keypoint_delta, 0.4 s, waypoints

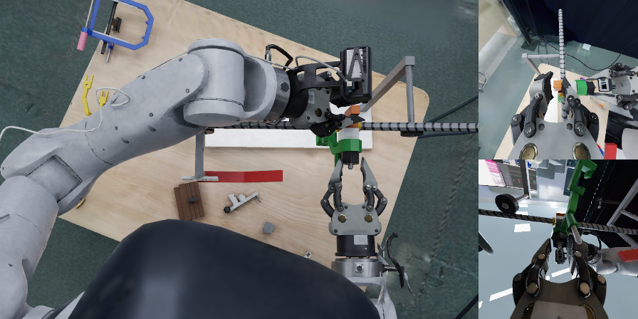R 178 736 111, 0 4 100, -99 16 -1, 31. L 180 706 188, 86 50 -1, -1 1 -100, 16. Camera 1092, 0 99 16, 100 0 0

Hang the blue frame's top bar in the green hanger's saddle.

R500501500509496501487500500 L501499499500501486500501515
